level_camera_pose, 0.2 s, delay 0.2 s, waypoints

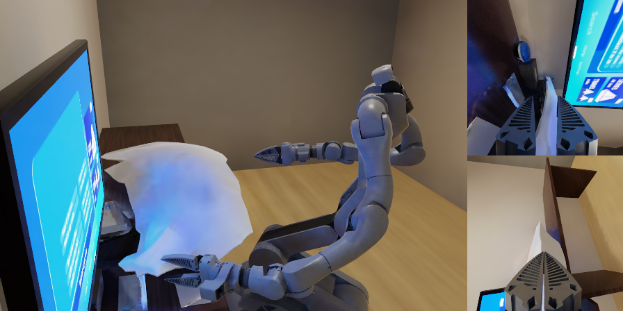R 107 640 1754, -97 15 21, 14 99 -5, 0. L -199 750 1055, -94 10 33, -10 -99 3, 59. Base. Camera 792, 0 34 94, 100 0 0
R527660688403515521514599495000 L450687514406510533490401503059 B500500500

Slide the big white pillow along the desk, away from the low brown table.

L450686522406509532492400503056
